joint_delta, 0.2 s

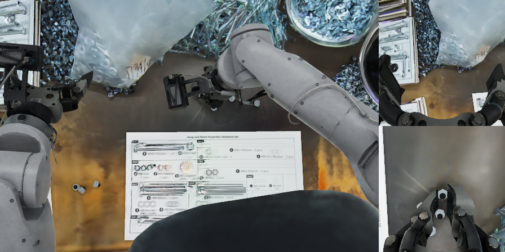R joints -33 -72 21 -60 -57 -50 47, 443 -34 12, -2 37 -93, 100 7 0, 11. L joints 88 -84 -92 -126 78 -8 -63, 462 235 241, 81 -14 -57, -18 -98 -2, 121. Camera 190 25 1047, 18 -2 -98, -12 -99 0

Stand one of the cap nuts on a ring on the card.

R500500500500500500499493
